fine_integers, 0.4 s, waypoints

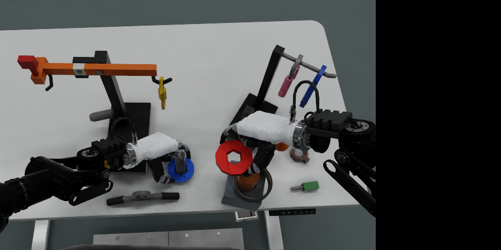R 341 -167 181, -39 69 -60, 87 49 0, 77, tips -69 98 190, -71 191 201, -73 119 151, -92 124 140, -112 128 130. L 380 -47 18, -49 -62 -61, 78 -62 0, 68, tips 48 98 184, 50 198 193, 53 127 144, 74 131 135, 95 135 126. Camera 82 -48 894, 44 -3 -90, -7 -100 0
34125,-16716,18141,-11524,-19687,-5690,7733,-6880,9768,19031,-7069,19093,20130,-7258,11902,15095,-9212,12375,14007,-11173,12843,12994,38033,-4672,1796,22697,10953,-11150,6784,4771,9825,18433,4966,19801,19251,5309,12658,14351,7399,13088,13484,9451,13452,12632

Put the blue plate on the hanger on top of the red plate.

34147,-16726,18145,-11536,-19684,-5685,3115,-6879,9753,19034,-7084,19050,20145,-7257,11902,15095,-9212,12375,14006,-11173,12843,12994,37904,-4681,2652,22696,10963,-11146,2267,4771,9822,18433,4966,19804,19250,5309,12658,14350,7395,13088,13477,9451,13452,12631
